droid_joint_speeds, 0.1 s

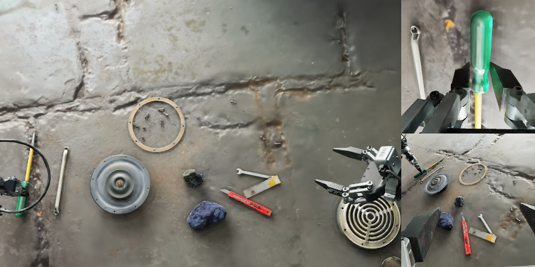R joints -71 29 7 84 48 1 -56, 357 -239 237, 29 84 -46, 83 -46 -33, 86. L joints -14 -48 145 -69 42 -8 -24, 272 429 22, -5 -25 -97, -1 97 -25, 21. Camera 136 -5 1332, 24 2 -97, 8 -100 0

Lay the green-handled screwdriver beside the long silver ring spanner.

[0.00, 0.00, 0.00, 0.00, 0.00, 0.00, 0.00, 0.14, 0.00, 0.00, 0.00, 0.00, 0.00, 0.00, 0.00, 0.67]
